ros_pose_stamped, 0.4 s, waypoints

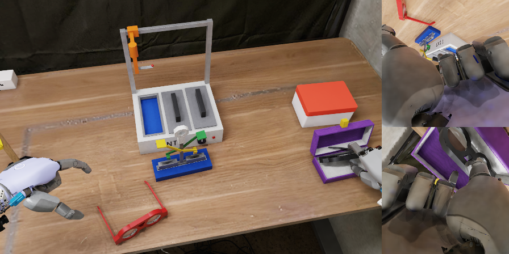R 453 -458 64, 70 -14 -69, -70 4 -72, 20, tips -61 -146 229, -57 -172 229, -30 -142 132, -9 -145 128, 10 -152 121. L 429 261 190, -8 -41 -91, 98 -19 0, 92, tips -69 121 215, -70 230 215, -24 158 120, -4 160 116, 15 165 107. Camera 37 98 885, 59 -13 -79, -22 -98 0
right_pose: {position: {x: 0.4532, y: -0.4579, z: 0.0636}, orientation: {x: -0.617, y: 0.683, z: -0.314, w: 0.232}}
right_gripper: {position: 0.0196}
right_thumb: {thumb_x: -0.0606, thumb_y: -0.1456, thumb_z: 0.2288}
right_index: {index_x: -0.0568, index_y: -0.1723, index_z: 0.2289}
right_middle: {middle_x: -0.0301, middle_y: -0.1420, middle_z: 0.1320}
right_ring: {ring_x: -0.0094, ring_y: -0.1445, ring_z: 0.1283}
right_little: {little_x: 0.0098, little_y: -0.1516, little_z: 0.1206}
left_pose: {position: {x: 0.4287, y: 0.2610, z: 0.1903}, orientation: {x: 0.753, y: 0.622, z: -0.165, w: 0.139}}
left_gripper: {position: 0.0921}
left_thumb: {thumb_x: -0.0693, thumb_y: 0.1206, thumb_z: 0.2148}
left_index: {index_x: -0.0704, index_y: 0.2303, index_z: 0.2154}
left_middle: {middle_x: -0.0245, middle_y: 0.1576, middle_z: 0.1198}
left_ring: {ring_x: -0.0036, ring_y: 0.1596, ring_z: 0.1161}
left_little: {little_x: 0.0154, little_y: 0.1654, little_z: 0.1074}

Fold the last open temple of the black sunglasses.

right_pose: {position: {x: 0.4235, y: -0.4532, z: 0.0856}, orientation: {x: -0.617, y: 0.684, z: -0.312, w: 0.233}}
right_gripper: {position: 0.0223}
right_thumb: {thumb_x: -0.0603, thumb_y: -0.1463, thumb_z: 0.2285}
right_index: {index_x: -0.0566, index_y: -0.1719, index_z: 0.2287}
left_pose: {position: {x: 0.4288, y: 0.2607, z: 0.1896}, orientation: {x: 0.753, y: 0.622, z: -0.166, w: 0.140}}
left_gripper: {position: 0.0946}
left_thumb: {thumb_x: -0.0693, thumb_y: 0.1208, thumb_z: 0.2148}
left_index: {index_x: -0.0702, index_y: 0.2298, index_z: 0.2155}
left_middle: {middle_x: -0.0245, middle_y: 0.1577, middle_z: 0.1197}
